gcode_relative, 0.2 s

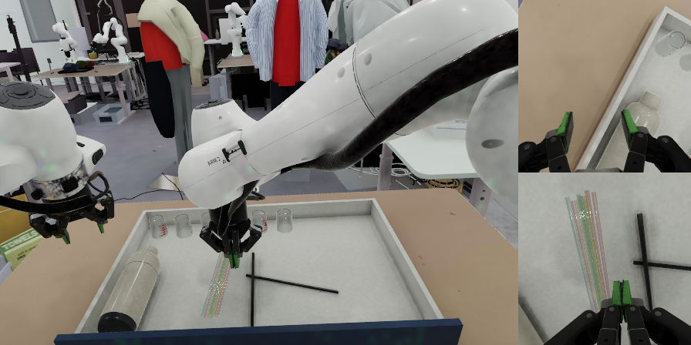R 475 42 63, 0 -1 -100, -9 -100 1, 0. L 469 341 158, 37 20 -91, 49 -87 0, 54. Camera -97 -48 556, 89 4 -45, 1 -100 -7

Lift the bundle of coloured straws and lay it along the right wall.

T1 G91 G1 X0.0 Y0.0 Z0.0 A0.0 B0.0 C0.0 S40.0
T2 G91 G1 X0.0 Y0.0 Z0.0 A0.0 B0.0 C0.0 S54.6
